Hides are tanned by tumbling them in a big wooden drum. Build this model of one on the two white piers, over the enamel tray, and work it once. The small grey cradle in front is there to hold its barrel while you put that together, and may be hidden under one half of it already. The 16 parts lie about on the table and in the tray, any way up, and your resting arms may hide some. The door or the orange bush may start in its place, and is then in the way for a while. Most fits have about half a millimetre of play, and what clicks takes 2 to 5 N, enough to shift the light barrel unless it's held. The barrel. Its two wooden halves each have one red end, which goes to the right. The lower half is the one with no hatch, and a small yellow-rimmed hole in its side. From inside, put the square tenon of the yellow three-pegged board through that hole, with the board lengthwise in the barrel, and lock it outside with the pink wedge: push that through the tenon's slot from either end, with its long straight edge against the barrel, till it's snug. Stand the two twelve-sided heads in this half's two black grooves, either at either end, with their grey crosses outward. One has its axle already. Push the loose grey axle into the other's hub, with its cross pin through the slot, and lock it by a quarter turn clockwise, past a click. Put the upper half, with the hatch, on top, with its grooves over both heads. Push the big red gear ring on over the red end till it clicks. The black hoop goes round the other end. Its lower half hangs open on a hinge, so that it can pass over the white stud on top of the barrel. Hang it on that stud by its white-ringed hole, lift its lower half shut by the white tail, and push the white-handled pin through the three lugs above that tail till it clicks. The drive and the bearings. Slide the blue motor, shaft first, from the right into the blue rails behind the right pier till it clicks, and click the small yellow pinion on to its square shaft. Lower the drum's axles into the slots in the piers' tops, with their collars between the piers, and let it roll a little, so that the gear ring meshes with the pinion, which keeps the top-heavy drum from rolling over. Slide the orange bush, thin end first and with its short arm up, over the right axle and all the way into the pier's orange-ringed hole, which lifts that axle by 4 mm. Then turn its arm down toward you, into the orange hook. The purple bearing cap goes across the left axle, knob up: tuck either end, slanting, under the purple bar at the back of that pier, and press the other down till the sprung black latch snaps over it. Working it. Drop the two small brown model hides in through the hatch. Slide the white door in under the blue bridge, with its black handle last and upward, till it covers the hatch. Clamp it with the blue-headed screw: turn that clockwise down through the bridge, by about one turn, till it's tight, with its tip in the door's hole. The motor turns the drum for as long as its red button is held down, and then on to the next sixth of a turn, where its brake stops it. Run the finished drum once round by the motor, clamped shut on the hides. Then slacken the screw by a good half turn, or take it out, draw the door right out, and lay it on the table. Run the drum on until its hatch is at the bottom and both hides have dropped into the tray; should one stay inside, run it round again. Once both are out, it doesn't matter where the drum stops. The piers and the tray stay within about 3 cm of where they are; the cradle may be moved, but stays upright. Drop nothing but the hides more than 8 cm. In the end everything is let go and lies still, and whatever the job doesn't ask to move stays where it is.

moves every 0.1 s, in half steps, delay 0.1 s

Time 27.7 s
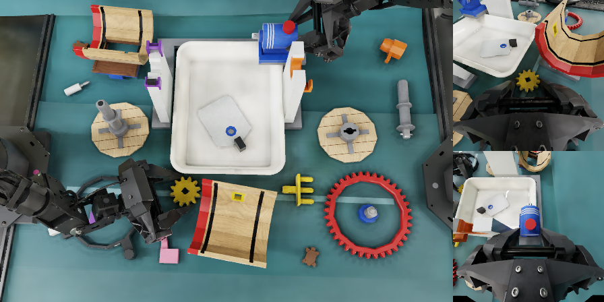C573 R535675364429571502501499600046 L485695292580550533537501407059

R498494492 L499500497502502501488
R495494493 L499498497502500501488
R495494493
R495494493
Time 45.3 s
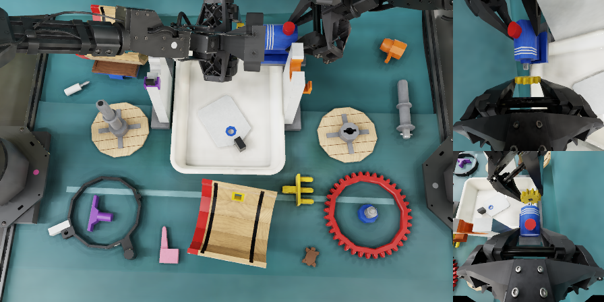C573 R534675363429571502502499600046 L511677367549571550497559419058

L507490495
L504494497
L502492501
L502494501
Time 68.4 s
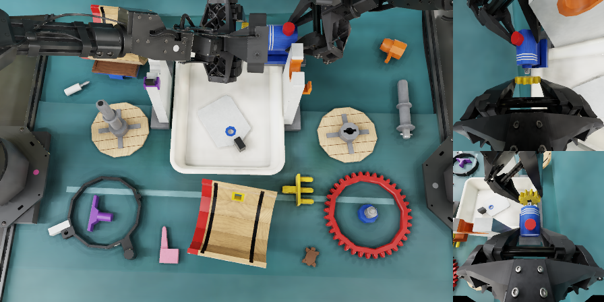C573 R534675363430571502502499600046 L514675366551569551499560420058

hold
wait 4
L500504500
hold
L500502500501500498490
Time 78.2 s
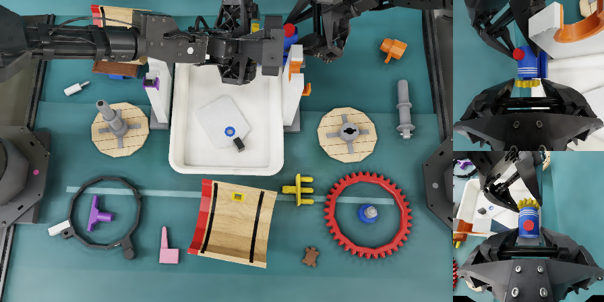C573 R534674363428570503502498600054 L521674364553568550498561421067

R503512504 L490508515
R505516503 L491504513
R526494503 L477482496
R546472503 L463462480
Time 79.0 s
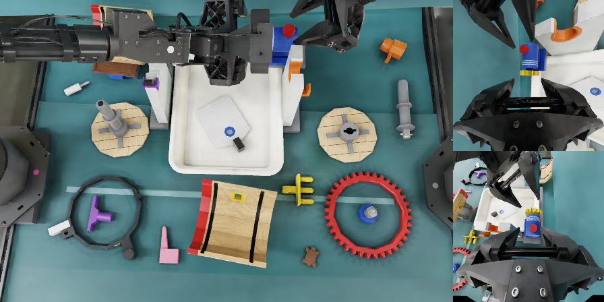C573 R536658360427569498497499600053 L514663357552568551503558419067

R491436488517472486473 L433422381478496490500
R467482468523456483473 L424432385477496492500
R453514456525446484484 L415444385475498495500
R450530454525444484500 L411452384474500497500
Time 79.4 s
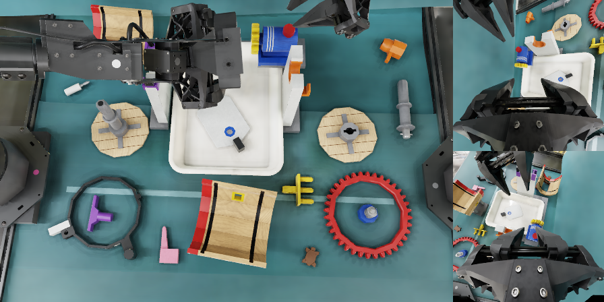C573 R531644352432572491475489596027 L503647337556570544509548413067

R454540459525446484500 L404464385471502498500
R457542458523446483500 L400474388470504500500
R459542454525444484500 L393484391470506501500
R462542456524444486500 L391494392469510503500
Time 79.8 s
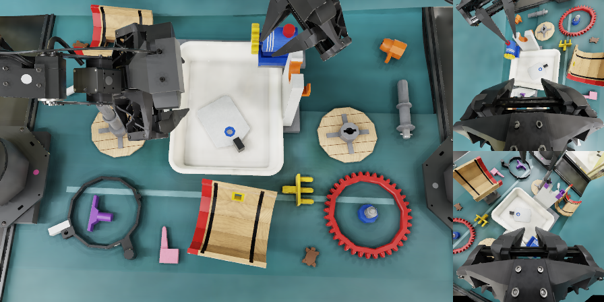C573 R521645338442579478439476576026 L487638318559574531510532406067

R464542453524446486500 L384504395467512507500
R466544454524446486500 L382510399466514508500
R467542452525444488500 L378518403466518511500
R469542453525444488500 L376526406468520512500
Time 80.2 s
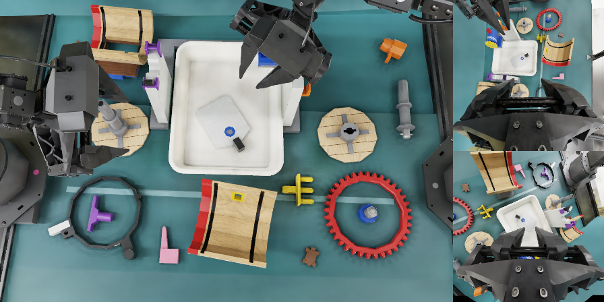C573 R513647324455585471415469542026 L467634300561578512504512401067

R472544452525446488500 L419528439480514512500
R473544449525444488500 L464526471491508511500
R475542450524444490500 L490524492498502508500
R476542448524444490500 L496524498501502507500
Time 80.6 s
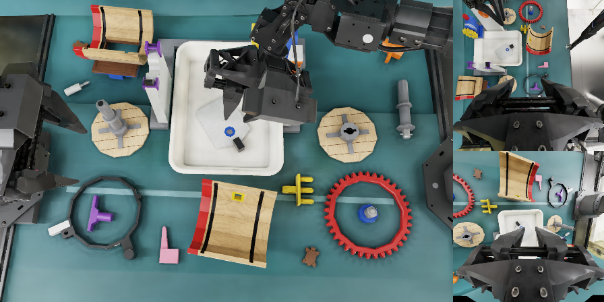C573 R508649308469590469405468501026 L454634291560580498496500400067

R480542450525446491500 L501524498502502508500
R481542448525446491500 L501524498502502508500
R484542446525444491500 L503518499
R486540447525444491500 L500512500
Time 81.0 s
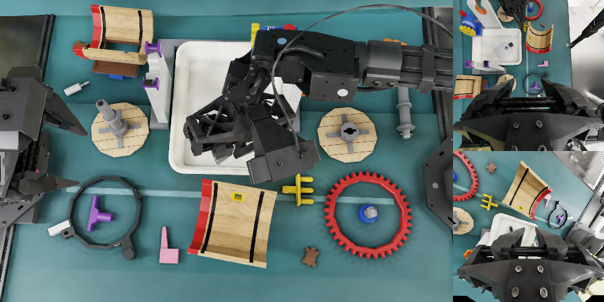C573 R505651292482595473413472460026 L454636291558581497496500400067

R487540445525444491500 L500508500
R489540446524444493500
R492538445526444494500
R492538445526444494500
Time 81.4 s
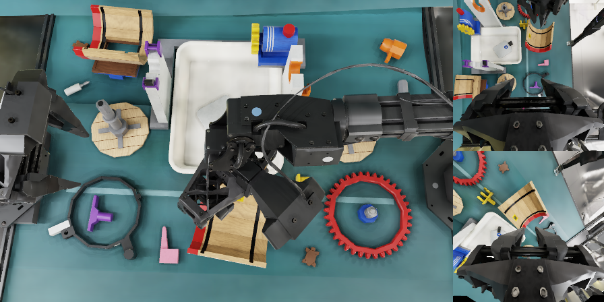C573 R503653276492598481436481426026 L454637291557582497496500400067

R495536443527442492500
R496538441529442493500
R496554457525454496500
R496572470521464495500
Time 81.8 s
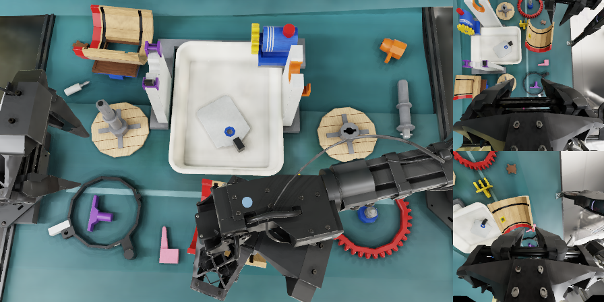C573 R505655259498600493470493405026 L454637291557582497495500400067

R491562504515484494500
R487548527512498495500
R487534541509504496500
R486530542506506497500
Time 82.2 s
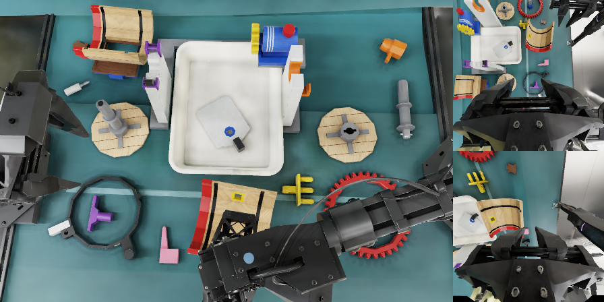C573 R506659251499600498484498401026 L454637291557582498495500400067

R486530542506506497500
R486530542506506497500
R489524537505506496500
R494518527504506497500
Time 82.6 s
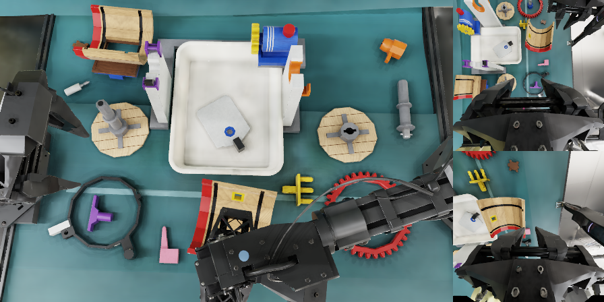C573 R504661254500600500483500401026 L454637291557582498495500400067

R498508512
R501504503
hold
R503502499
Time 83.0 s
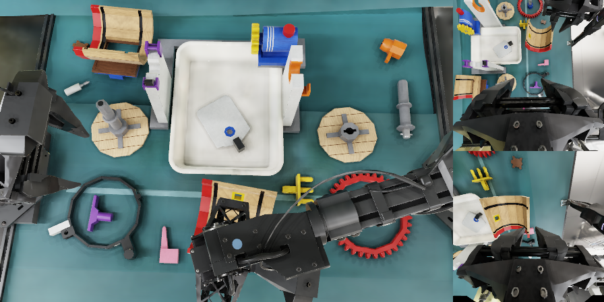C573 R503663257500600501481501402026 L454637291557582497495500400067

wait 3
R502520501
R503534504497498501500
R501536503
R500530504
R500516504
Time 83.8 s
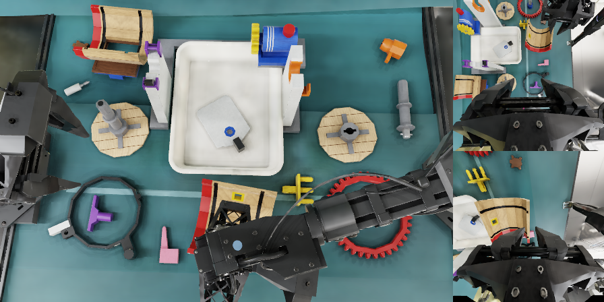C573 R504668257501600501481501402026 L454637291557582497495500400067

R498514504
R498516504
R495516504
R497516505
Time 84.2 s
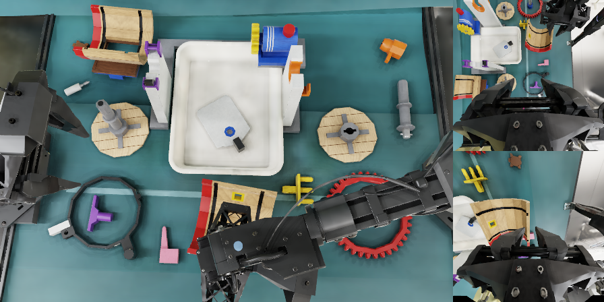C573 R504671257500600500482500402026 L454637291557582497495500400067

R498516504
R498514504
R498510504
R498504504
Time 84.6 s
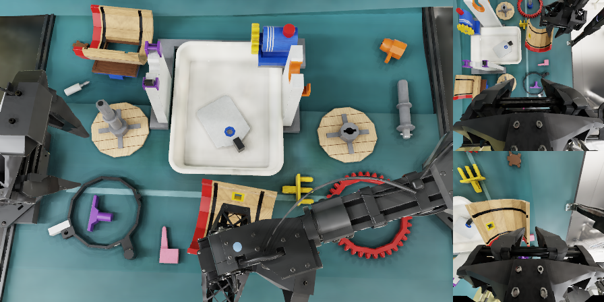C573 R504674257500600500482500402026 L454637291557582497495500400067

R498500504
R498500504
R498500504
R498500504
R496498503
R498498504
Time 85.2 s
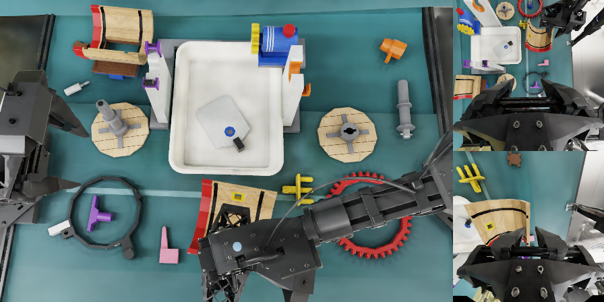C573 R504674257500600500482500402026 L454637291557582497495500400067

R496498503499500502474
R499498502500500500474
R498498499500500500487
R499498497500500500493
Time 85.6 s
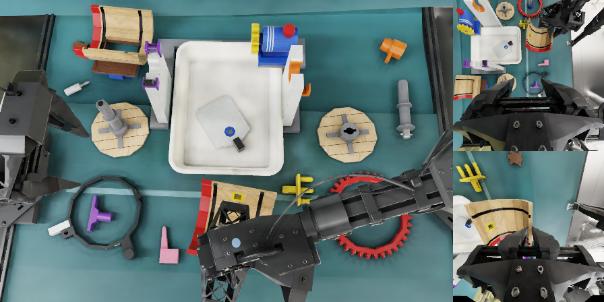C573 R504674258500600500482500402008 L454637291557582497495500400067

R499498497502500501493
R498498499502500501493
hold
hold
R499498497
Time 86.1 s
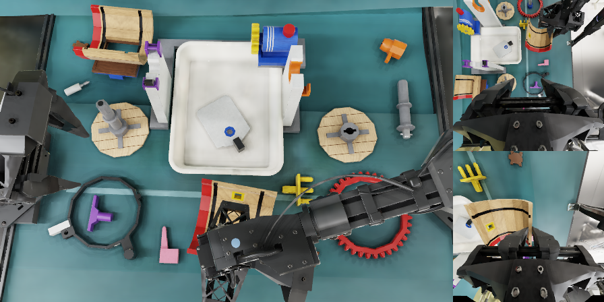C573 R504675258501600501482501402008 L454637291557582497495500400067

R500496496
R500496496
R499498497
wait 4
R499472502499504502493
R500446500499508502493
R501444510499532502493
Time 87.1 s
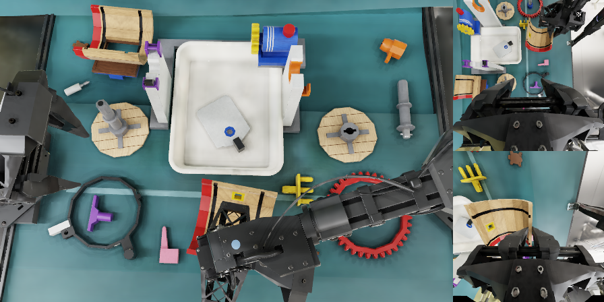C573 R504673258501600501480501402008 L454637291557582497495500400067

R501452519499552502493
R501464523498560504493
R501470528500562504493
R500472534500564504493
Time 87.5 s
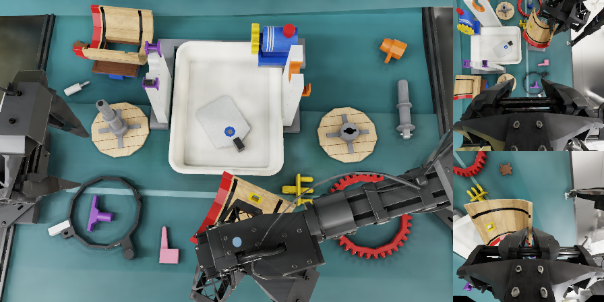C573 R505669259501600501452502412008 L454637291557582497495500400067

R500476537501566503493
R505480537499566502493
R507482536499564502493
R508482534499564502493
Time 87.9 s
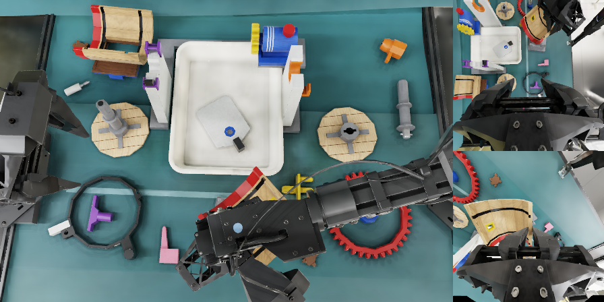C573 R504667263500600501421501439008 L454637291557582497495500400067

R507482533499564502493
R507482533499564502493
R507482533499566502493
R507482536499566502493
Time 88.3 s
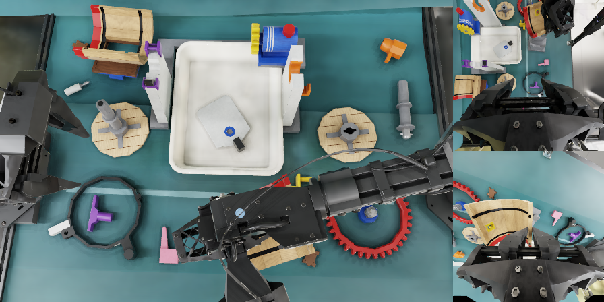C573 R505666267500600501403501475008 L454637291557582497495500400067

R508482534499564502493
R508482534499564502493
R508484534499564502493
R509484533499564502493
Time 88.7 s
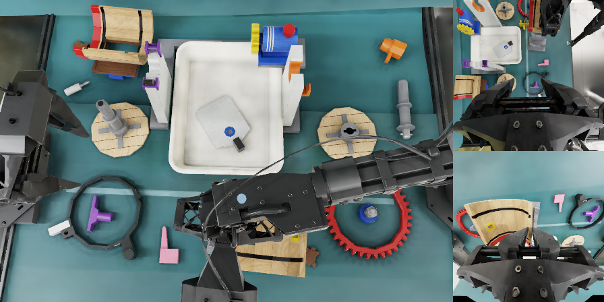C573 R506665271500600501401500516008 L454637291557582497495500400067

R509484533499564502493
R508482532499566502493
R508484534499566502493
R509484533499566502493
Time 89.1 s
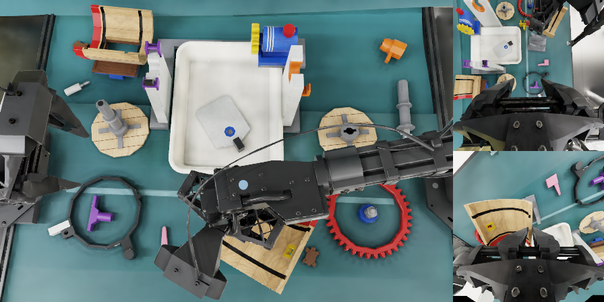C573 R506664274501600501416500554008 L454637291557582497495500400067

R511484534499564502493
R511482534501564503493
R511482534501564503493
R509482533500564504493
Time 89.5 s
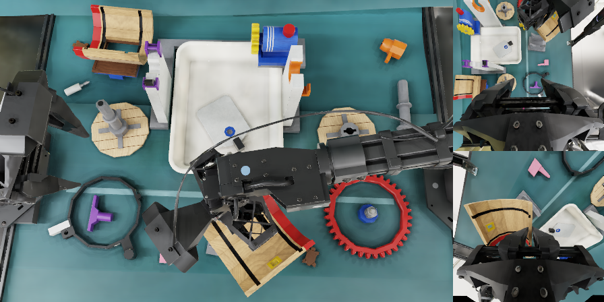C573 R507664278501600501444499583008 L454637291557582497495500400067

R509482533498566504493
R509484533498566504493
R512484532498566504493
R511486529500564504493
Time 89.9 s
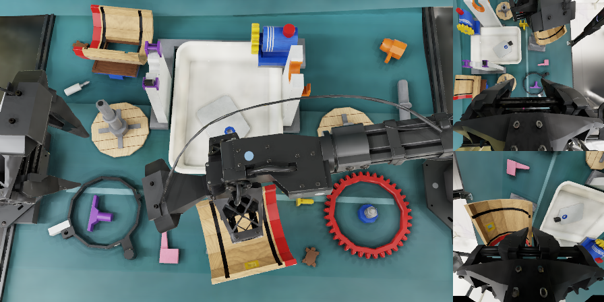C573 R508663282501600501483499598008 L454637291557582497495500400067

R511490529500564504493
R508514523499544502493
R505536519501522503493
R506530515499508502493
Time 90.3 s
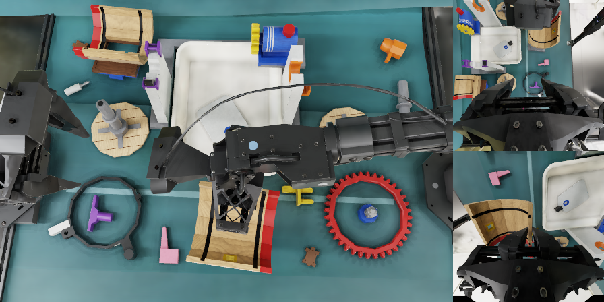C573 R509664285500600501515499599008 L454637291557582497495500400067

R505516512
R505506512
R503504511
R503504511
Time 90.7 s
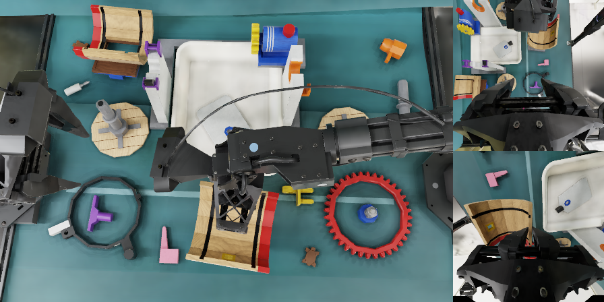C573 R510667285499600501517499599008 L454637291557582497495500400067

R503502511
R503502511
R503500506
hold
hold
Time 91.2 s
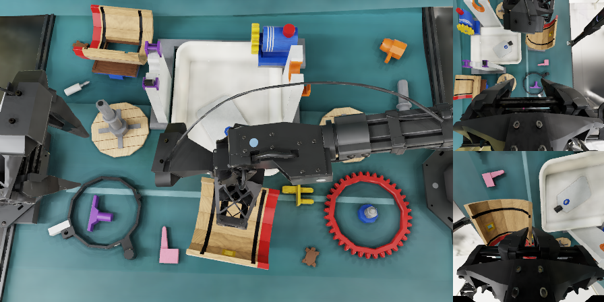C573 R510668286500600501518499598008 L454637291557582497495500400067

R498494499
R499494497
R499494497
R498494499
R498496499
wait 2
R499508502504500502493
R499516502504500500493
R498522499505500498493
R501524498
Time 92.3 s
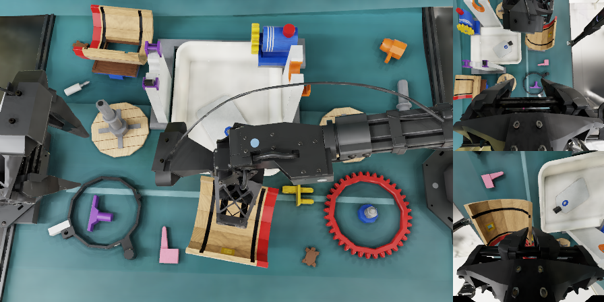C573 R510668287498600502518498598008 L454637291557582497495500400067

R503526495
R501530494
R503534495
R503538495
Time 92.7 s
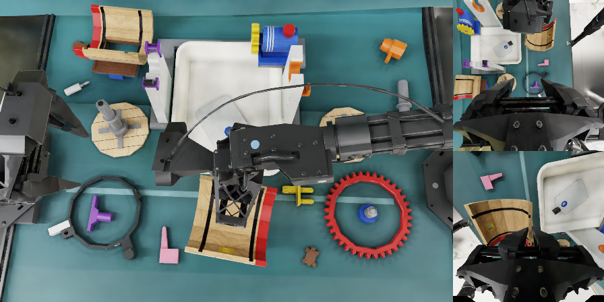C573 R509669288497600503518497598008 L454637291557582497495500400067

R506536494503500495493
R506534494503500495493
R504530493501500494493
R504526493501500494493
